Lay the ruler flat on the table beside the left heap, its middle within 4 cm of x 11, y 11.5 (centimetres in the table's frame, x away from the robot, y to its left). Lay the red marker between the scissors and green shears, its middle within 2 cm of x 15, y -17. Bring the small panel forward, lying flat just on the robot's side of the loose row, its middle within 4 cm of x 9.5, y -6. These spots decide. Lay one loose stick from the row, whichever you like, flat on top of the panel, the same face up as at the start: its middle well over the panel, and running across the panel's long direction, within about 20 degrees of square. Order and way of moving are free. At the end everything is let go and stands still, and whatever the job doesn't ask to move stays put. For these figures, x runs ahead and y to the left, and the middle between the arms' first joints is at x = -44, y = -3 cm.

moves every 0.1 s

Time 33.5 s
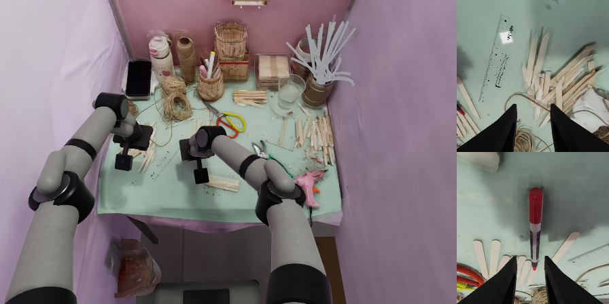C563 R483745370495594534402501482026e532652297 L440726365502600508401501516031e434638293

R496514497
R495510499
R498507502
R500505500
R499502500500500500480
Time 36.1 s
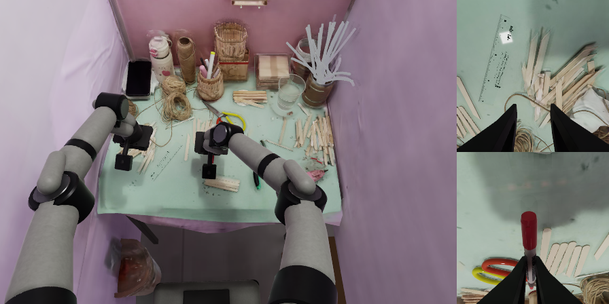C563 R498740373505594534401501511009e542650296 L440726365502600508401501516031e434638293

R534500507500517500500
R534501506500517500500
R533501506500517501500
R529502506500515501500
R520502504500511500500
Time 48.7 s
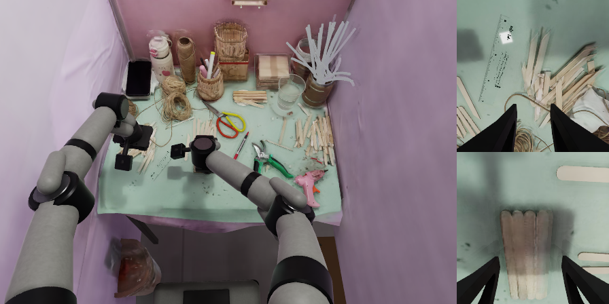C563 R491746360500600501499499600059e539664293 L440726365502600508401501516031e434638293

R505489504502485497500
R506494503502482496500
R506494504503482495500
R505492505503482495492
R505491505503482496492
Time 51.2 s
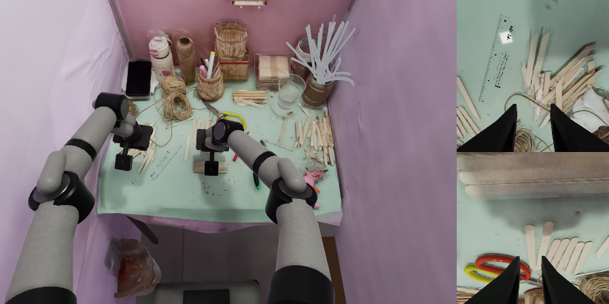C563 R496741376501593536400500503020e537649297 L440726365502600508401501516031e434638293

R500507500500498500500
R500506501501498500500
R499505501501498499500
R499505501500498499500
R499503501
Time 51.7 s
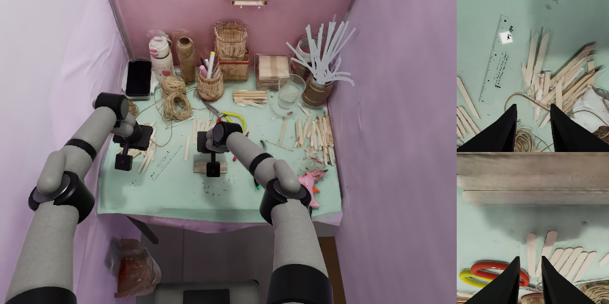C563 R497744377501593536400501500020e534651297 L440726365502600508401501516031e434638293

hold
hold
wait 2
R500505500
R501509499
R501511498
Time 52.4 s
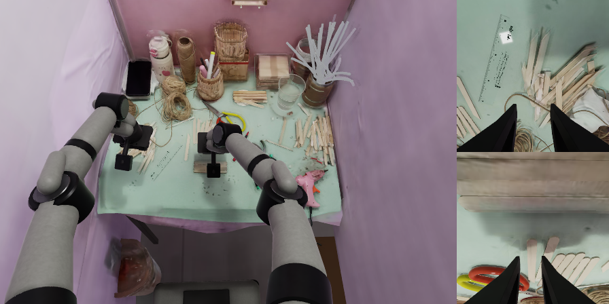C563 R497747377501593536400501500020e533652297 L440726365502600508401501516031e434638293

R500509499
R499505500
R498503500
R499502501
hold
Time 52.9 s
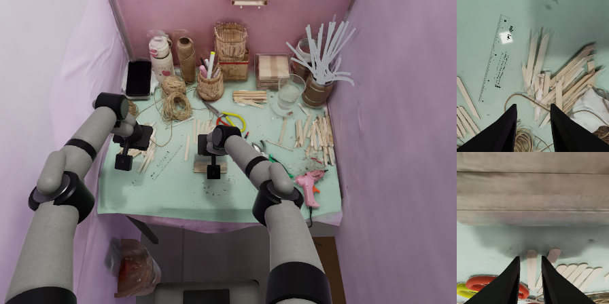C563 R497749377501593536400501500020e531653297 L440726365502600508401501516031e434638293

R500502500
R500503500
R500503500500501500487
R500503499500501500487
R502503499
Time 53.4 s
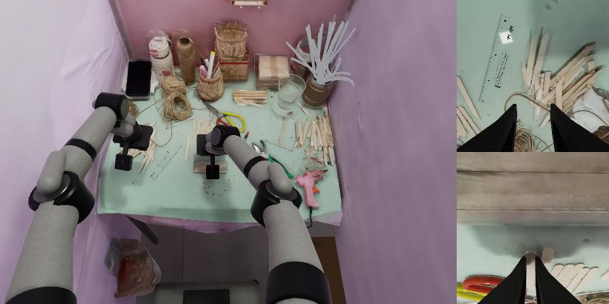C563 R496749377500593536400501499008e530653297 L440726365502600508401501516031e434638293

R502503499
R501502500
R501502500
R501497499
R502493499
R503486501
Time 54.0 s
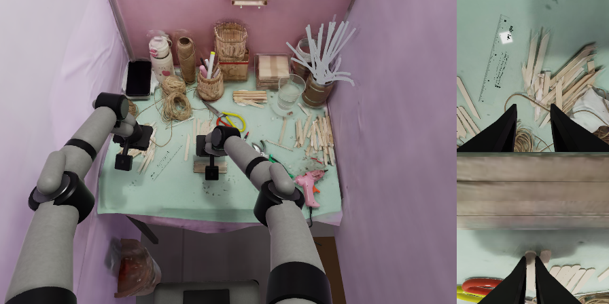C563 R495748375499594535400499500008e532653297 L440726365502600508401501516031e434638293

R504483502
R504482503
R504487502
R505494501
R504497501
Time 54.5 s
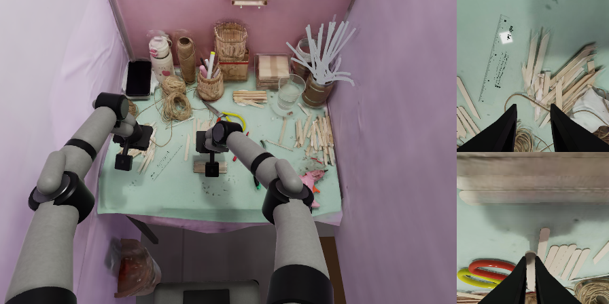C563 R496743376500593536400500500008e535650297 L440726365502600508401501516031e434638293

R503499501
R502498501
R501498501
R502498501
R502499500
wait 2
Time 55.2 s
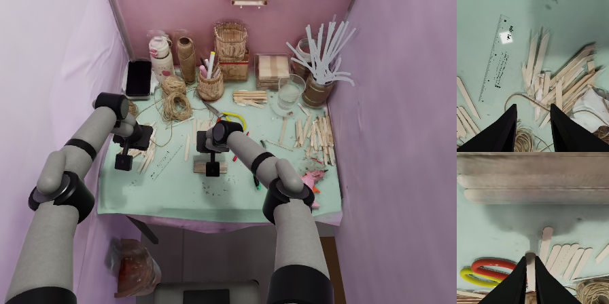C563 R496743376500593536400500500008e537650297 L440726365502600508401501516031e434638293

hold
hold
R498500485
R495501471
R497501468
R502501470
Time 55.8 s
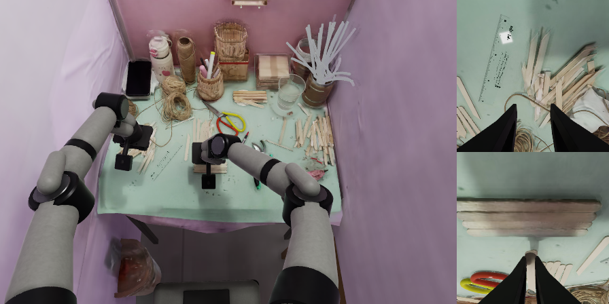C563 R493743365500593536400500499008e545649294 L440726365502600508401501516031e434638293

R502499472
R499500474
R499500483
R501503489
R501506490
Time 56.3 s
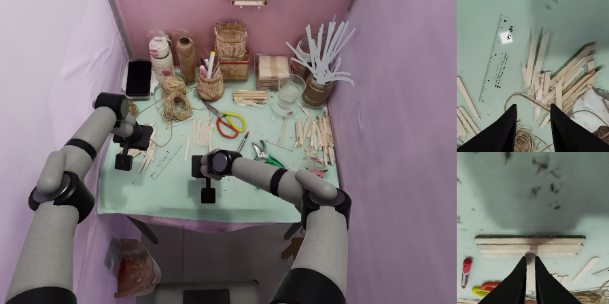C563 R494743355500593536400500500008e553648292 L440726365502600508401501516031e434638293

R499507489
R498506491
R499506493
R500506493
R500505494
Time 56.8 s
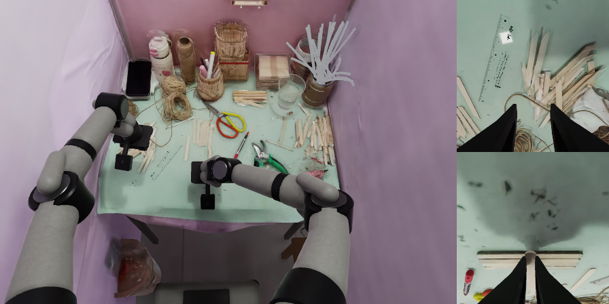C563 R493745351500593536400500500008e554648291 L440726365502600508401501516031e434638293

R499504495
R500504496
R499504496
R500503497
R500502498500500500522
